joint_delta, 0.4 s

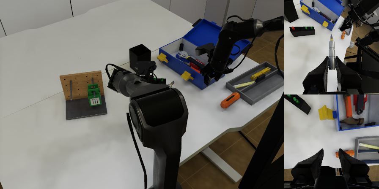R joints 28 98 -66 -3 57 32, 299 -157 118, 13 1 -99, -4 -100 -2, 42. L joints -12 91 -57 -53 58 70, 288 97 175, 7 -72 -69, -82 -44 38, 18. Camera -230 524 803, 61 -41 -68, -56 -83 0

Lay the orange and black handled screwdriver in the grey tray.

R407465625536453871509 L500500500500500500482
